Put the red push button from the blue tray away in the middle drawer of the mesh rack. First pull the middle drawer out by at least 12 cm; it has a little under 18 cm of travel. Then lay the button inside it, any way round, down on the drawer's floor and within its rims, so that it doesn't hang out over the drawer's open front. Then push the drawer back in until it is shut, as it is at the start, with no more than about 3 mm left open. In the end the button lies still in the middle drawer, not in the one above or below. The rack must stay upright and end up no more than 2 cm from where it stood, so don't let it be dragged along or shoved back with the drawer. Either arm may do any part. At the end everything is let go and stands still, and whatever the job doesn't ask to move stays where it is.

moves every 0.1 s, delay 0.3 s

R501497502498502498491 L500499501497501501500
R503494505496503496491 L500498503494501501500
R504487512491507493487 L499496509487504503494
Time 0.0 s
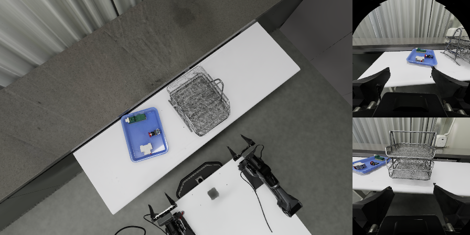C579 R589803270440529574577494564100 L475795191448518583585504552100

R504475519489509492490 L498491514483506505494
R502465528489510493487 L496487521481509506494
R500464533488509493491 L495485526481510507500
R500468537488508495487 L493486532482512507495
R500471539489507496491 L491487536483513507500
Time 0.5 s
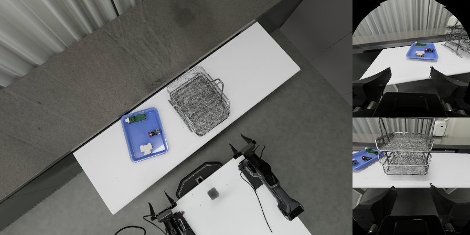C579 R591802274451547574582496557078 L475796194452534581587515546093

R500474540490505498487 L490488540485514506500
R499475540491503499491 L489489542487515505500
R499479540492502501487 L490490541489515503494
R498483527496501501491 L492491529494511502494
R498485527496501502500 L493493529494511501500
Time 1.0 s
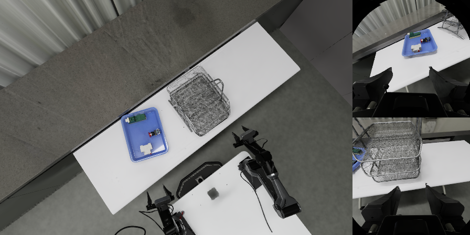C579 R592795289463564568588500548058 L472795207462554575591534522088

R496490531496501502491 L494495533493512500500
R495494537496501503491 L494495539491514501500
R490500535498500503494 L495496541491515500494
R488503533501500503500 L497496541492515499494
R488498526503499503500 L498496540492517499494
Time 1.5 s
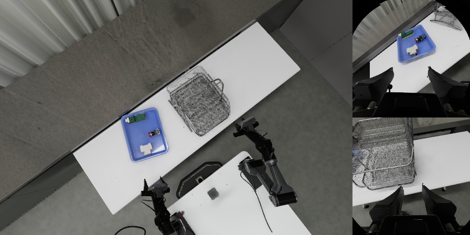C579 R593796301466571561589505544041 L467796221472564572592540501082

R488494519504499503500 L499496539493517499500
R490487512504498503500 L501496538494518499500
R491484508504498502500 L501495538494518499500
R492482505504498502500 L502494538495519499494
R493482504504498503500 L503492538495519499494
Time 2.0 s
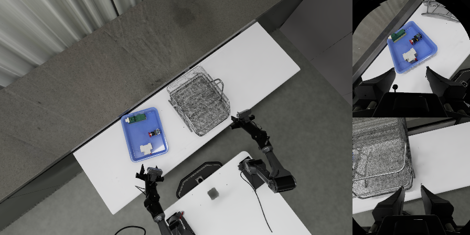C579 R591803309467573559590507542039 L462799238485574566589539477074

R494482504504498502500 L505491537496520498494
R494483504504498502500 L507490536497521498500
R495485502503498502500 L509489536498522497500
R496490500 L510487536498523497500
R497493499 L512486535499524497495
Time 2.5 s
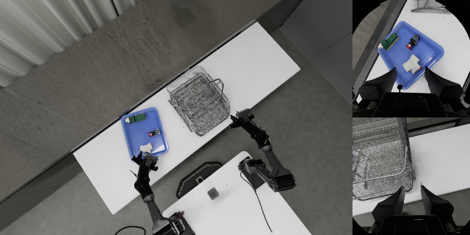C579 R590801311466572561590506543039 L458806255499581559581535453065

R499496499 L514485534499526496495
R500498499 L518484531501526496500
L520481526502525495500
L521476518502520495500
L523472513503516495500
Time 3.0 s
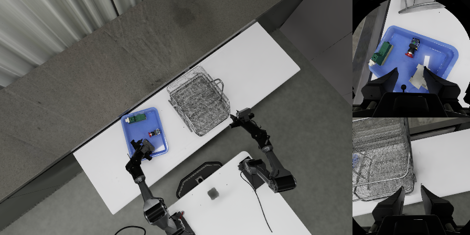C579 R589799311464570561589507545039 L455816273518585550562530427061

L524468510504514495500
L523466508505513496500
L523464506505511496500
L523462505505510495500
L522459504505509495500
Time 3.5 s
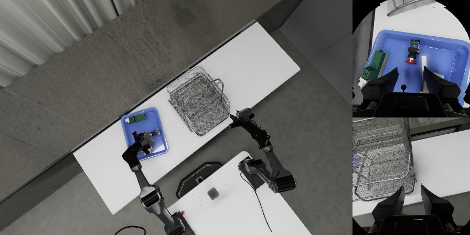C579 R589799311464570561589507545039 L456822279526585545551528418061

L522458503505507495500
L523458502505506495500
L523458502505505495500
L522456502505505496500
L521454501505505496500
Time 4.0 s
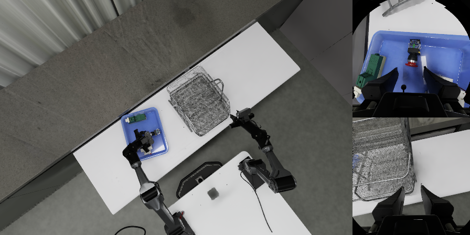C579 R589799311464570561589507545039 L457826282529585543547527416061

L521453500505505495500
L521453499505504495500
L520453499505504495500
L520453499505504495500
L518456498505504496500
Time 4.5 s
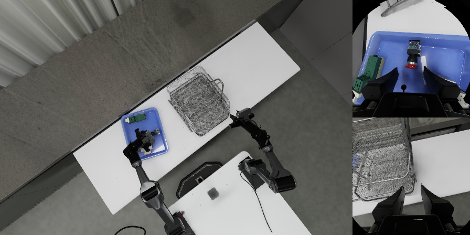C579 R589799311464570561589507545039 L457827282529585543546527415060

L513463498504503498500
L508475498503502499500
L504488498
L501498499
L500501499
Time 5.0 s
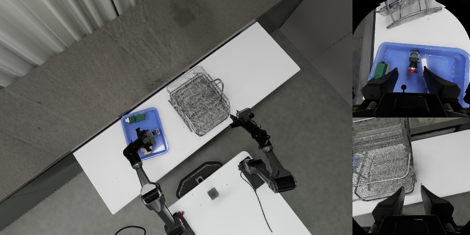C579 R589799311464570561589507545039 L462816283533582546544530415060

hold
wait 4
R498503503 L503506502499500500500
R497505506 L506511505498500499500
R495511512 L512520509496499499500
R493515517 L516529512495499498500
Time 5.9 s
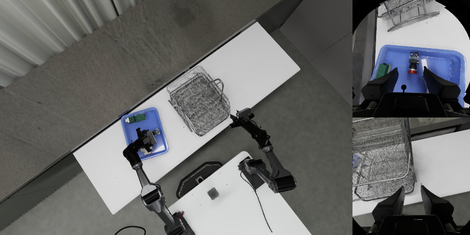C579 R589799311464570561589507545039 L462815282534582546544529415060

R493516518500501500500 L516532514494499499500
R493514517 L513531515495500500500
R494510514 L508526513496499501500
R494507512 L506521510
R495504509 L503514507
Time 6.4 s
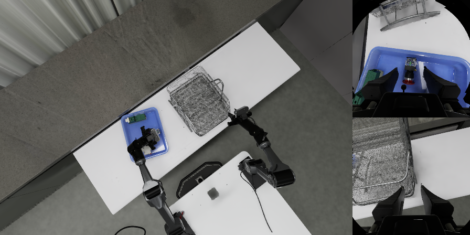C579 R587804315464570561589508544039 L469825286537584540545522413060

R495503507 L500510506
R496501505 L498505505
R496500503 L497502503
R496499502500499500467 L497501503500500502460
R496499502500499499467 L497501502500500502460
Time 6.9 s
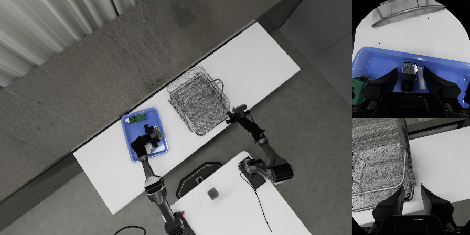C579 R586807318464570562590508543039 L472831288538584538545519413060

R497499502500499500482 L497501502500500502460
R498500502 L497501501500500502463
R499500501 L498501500500500502463
L499501500500500501463
R501500498 L499498500
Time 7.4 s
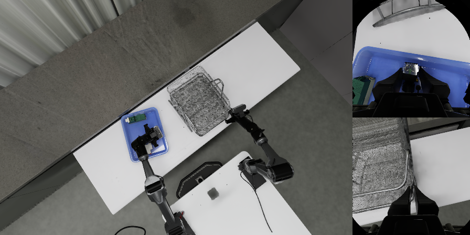C579 R585806318464570562590507544007 L471831289537585539545520413038

R502500496 L499495499
R507501489 L501486498
R512501482 L502477497
R519502472499501500506 L506467496502500501490
R523502467 L510459494503500500490
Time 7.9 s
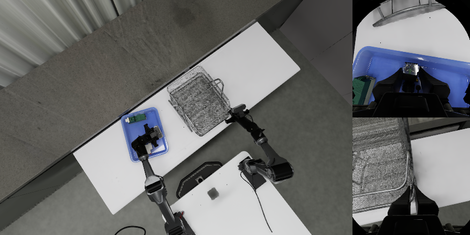C579 R586806318464570562589507544007 L471831289536585538546520413038

R525502463 L515458491
R526503462 L518461488
R525503464 L521467486
R523503467 L521473486499500499490
R517503474 L517480488
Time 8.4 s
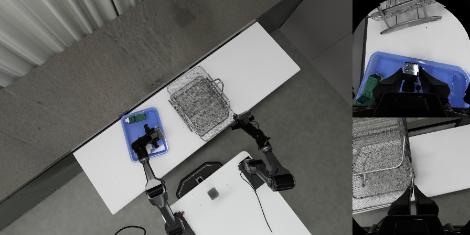C579 R594806306464570562590507544007 L474818286535585540546522414038

R514503479 L514485489
R511503482 L512489490
R510503484 L511491492
R508503487 L509492494
R506503489 L507493496
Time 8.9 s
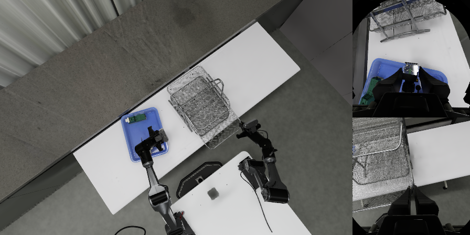C579 R602806296464570562590506544007 L481810281536585539545521413038

R504503491 L505494498
R504503492 L504495498
R504503492 L504495498
R503503491 L505496498
R502503493 L504496499
